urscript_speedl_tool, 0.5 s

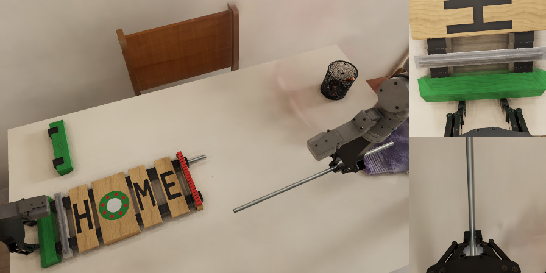R 307 670 332, -16 98 -7, -40 0 92, 9. L -425 794 206, 22 97 12, 36 3 -93, 55. Camera 811, 0 85 53, 100 0 0

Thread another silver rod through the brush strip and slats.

speedl(in_tool([0.010, 0.046, 0.004, -0.02, 0.00, 0.01]), a=5) # right
rq_move(255) # right
speedl(in_tool([0.000, 0.000, 0.000, 0.00, 0.00, 0.00]), a=5) # left
rq_move(59) # left
